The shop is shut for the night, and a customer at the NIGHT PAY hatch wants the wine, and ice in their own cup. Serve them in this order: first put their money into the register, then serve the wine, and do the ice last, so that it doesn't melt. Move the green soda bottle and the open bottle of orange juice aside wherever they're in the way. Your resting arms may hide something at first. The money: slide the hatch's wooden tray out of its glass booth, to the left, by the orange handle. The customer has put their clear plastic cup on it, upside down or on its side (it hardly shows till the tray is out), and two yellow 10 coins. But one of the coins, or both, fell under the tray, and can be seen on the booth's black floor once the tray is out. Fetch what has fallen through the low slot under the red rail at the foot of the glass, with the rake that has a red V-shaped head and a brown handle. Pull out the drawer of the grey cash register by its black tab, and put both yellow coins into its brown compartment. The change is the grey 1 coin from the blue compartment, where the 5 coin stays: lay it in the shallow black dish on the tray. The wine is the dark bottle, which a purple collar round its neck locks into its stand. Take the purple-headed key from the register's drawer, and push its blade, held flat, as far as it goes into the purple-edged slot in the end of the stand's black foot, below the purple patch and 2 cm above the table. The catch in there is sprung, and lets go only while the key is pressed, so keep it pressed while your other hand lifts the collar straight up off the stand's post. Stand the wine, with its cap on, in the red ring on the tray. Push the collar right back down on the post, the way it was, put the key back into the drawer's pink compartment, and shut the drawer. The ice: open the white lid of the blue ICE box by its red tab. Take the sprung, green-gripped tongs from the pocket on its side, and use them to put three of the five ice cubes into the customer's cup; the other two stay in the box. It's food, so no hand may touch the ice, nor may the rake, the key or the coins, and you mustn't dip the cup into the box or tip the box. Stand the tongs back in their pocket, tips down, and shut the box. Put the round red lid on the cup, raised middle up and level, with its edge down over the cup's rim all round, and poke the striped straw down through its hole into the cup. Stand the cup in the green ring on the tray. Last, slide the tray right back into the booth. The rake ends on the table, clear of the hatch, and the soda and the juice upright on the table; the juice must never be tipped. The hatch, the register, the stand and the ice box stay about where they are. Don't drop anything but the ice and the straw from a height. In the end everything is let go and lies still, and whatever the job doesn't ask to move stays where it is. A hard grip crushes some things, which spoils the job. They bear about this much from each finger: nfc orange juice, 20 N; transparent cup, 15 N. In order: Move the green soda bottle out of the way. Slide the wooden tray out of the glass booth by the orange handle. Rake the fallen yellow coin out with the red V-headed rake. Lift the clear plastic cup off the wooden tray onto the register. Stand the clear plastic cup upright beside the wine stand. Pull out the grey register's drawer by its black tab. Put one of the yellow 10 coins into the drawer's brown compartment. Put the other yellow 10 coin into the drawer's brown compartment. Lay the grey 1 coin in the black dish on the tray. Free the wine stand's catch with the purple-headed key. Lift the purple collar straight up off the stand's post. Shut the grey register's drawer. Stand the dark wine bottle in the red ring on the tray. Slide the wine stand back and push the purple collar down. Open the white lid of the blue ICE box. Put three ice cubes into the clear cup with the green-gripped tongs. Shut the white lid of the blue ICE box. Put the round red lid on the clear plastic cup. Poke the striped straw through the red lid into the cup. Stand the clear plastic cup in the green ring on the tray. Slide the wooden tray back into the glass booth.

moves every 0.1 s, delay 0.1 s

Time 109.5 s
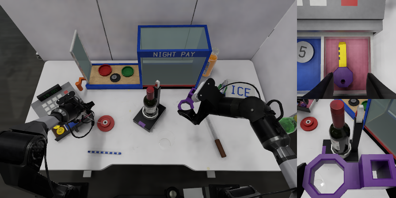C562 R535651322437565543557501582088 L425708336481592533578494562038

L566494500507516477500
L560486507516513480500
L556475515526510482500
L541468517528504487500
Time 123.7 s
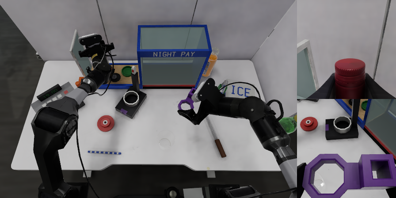C562 R535651322437565543557501582088 L443656403470519593595499531028

L501503500
L502503500
L501503500
L501503500
L501502500
L501502500
L501502500
L501502500
hold
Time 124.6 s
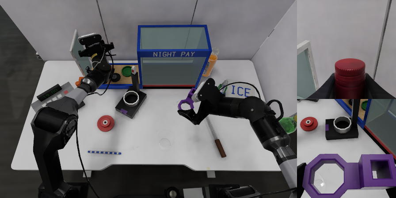C562 R535651322437565543557501582088 L443656403470519593595499531028

hold
L500493499
L500485499
L500484500504500502490
L500484502509500503490
L500487502513499503490
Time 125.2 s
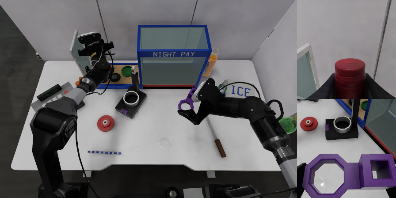C562 R535651322437565543557501582088 L443653403470518594595499531028

L499491502514499504490
L498496502513499505490
L498500502513499506490
L498507502509499505490
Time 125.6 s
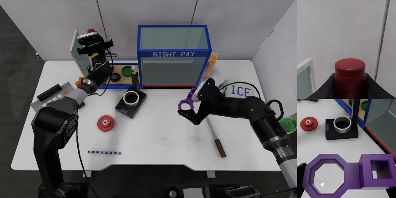C562 R535651322437565543557501582088 L443650403470504595595498530028

L498511501507498503490
L497508500504498502490
L496504499503498501490
L496499498503498501490
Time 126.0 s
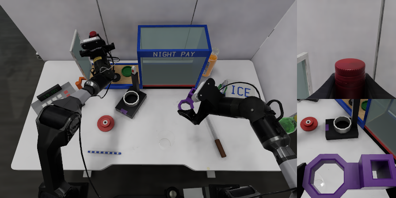C562 R535651322437565543557501582088 L444653404471499596596499529028

L496496498503498502490
L496496498503498502490
L495496498503497502490
L496497499503498501490
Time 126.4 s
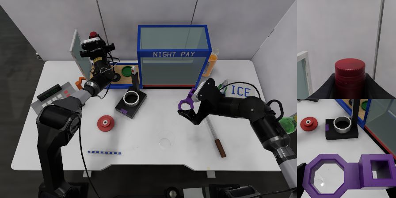C562 R535651322437565543557501582088 L443653404471499596596499529028

L497498499
hold
hold
hold
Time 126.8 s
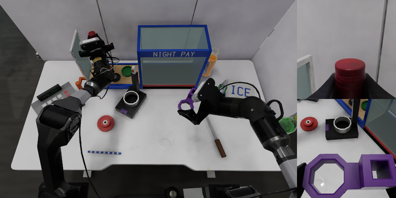C562 R535651322437565543557501582088 L443652404469496595595499531028

hold
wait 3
L500500499502500501490
L500500498503500501490
L500499497505500502490
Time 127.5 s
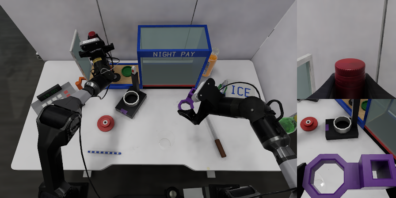C562 R535651322437565543557501582088 L443653404469495595595499530028

L500498497505500502490
L500498497504499501490
L500498498
L500498499
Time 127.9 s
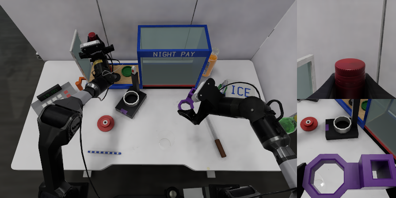C562 R535651322437565543557501582088 L442653403469491595595499531028

hold
hold
hold
L501503499
L501507499
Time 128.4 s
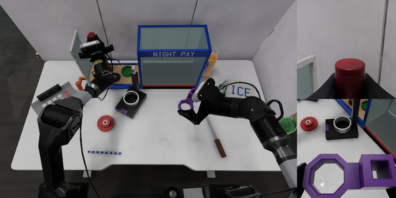C562 R535651322437565543557501582088 L442652403469490594595499531028

L501511500
L502514500
L503515500
L503514500
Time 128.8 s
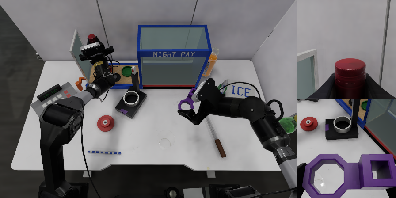C562 R535651322437565543557501582088 L441656403468490594595499532028

L503508500
L503504499
L502501499
L502501499
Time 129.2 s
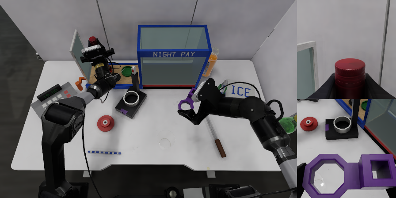C562 R535651322437565543557501582088 L441658403468490594595498532028

L503501500
L502501500
L502501499
L502501499
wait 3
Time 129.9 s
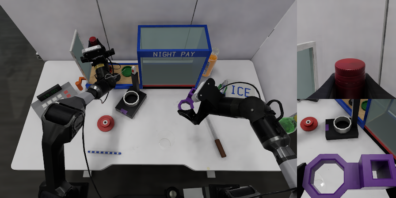C562 R535651322437565543557501582088 L442658402468489594595499532028

L501501500500501500523
L501500500500501500523
L501502501499501500516
L501521503494501499500
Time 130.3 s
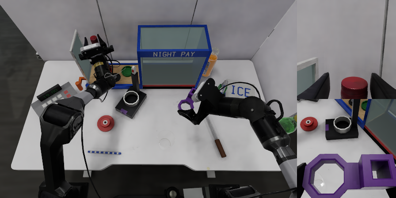C562 R535651322437565543557501582088 L442651402468482593595497532048

L506532491491501499500
L511532477491501500500
L516529463492502500500
L518520455494503500500
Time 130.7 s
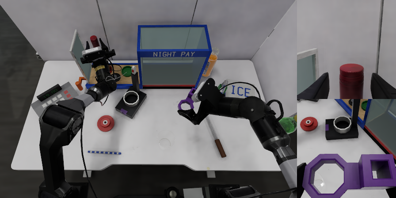C562 R535651322437565543557501582088 L444656397469487594595499531049

L523529451486512500520
L529543449477520501520
L534556448470526502527
L539562448466529503519
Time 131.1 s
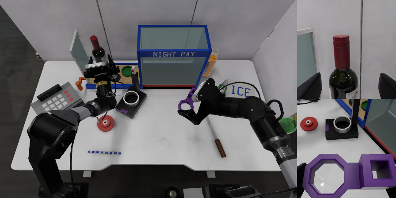C562 R535651322437565543557501582088 L452664380483501599599504517072

L541564447465531503522
L541564445465531504514
L539563444466530504507
L536561444466529504500
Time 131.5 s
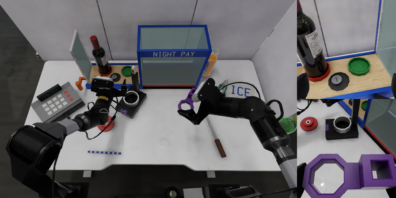C562 R535651322437565543557501582088 L465681363517536592598507480098

L528553452471524504500
L521545459476519504500
L508529474485510503500
L500519486491504502500
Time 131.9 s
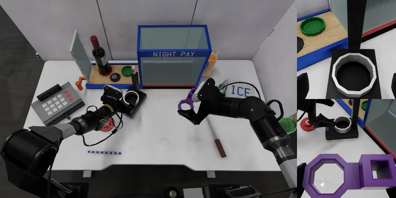C562 R535651322437565543557501582088 L477694349538559571588501452099

L495513493494500502500
L494511495495499502500
L493511496496498502500
L493510497497498501500
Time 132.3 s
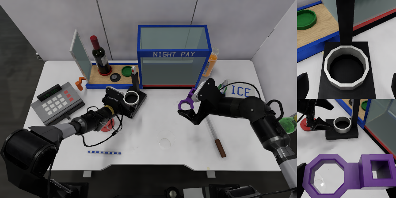C562 R535651322437565543557501582088 L477696347540562567586500449099

L495508497497499501500
L496507497
L498505498
L499504498
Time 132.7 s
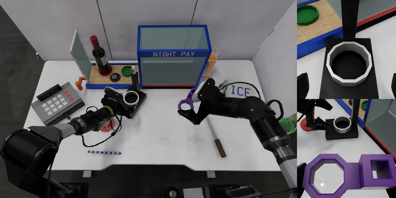C562 R535651322437565543557501582088 L476697346539564567587499451099

L500503499
hold
hold
hold
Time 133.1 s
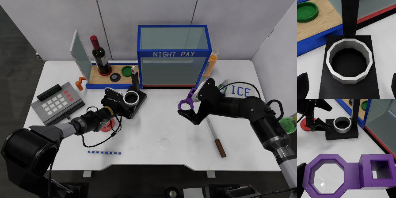C562 R535651322437565543557501582088 L476698346538565566587499451099

hold
L505508509
L510517519
L514519525
L515515528503500499500
L514510525504500499500
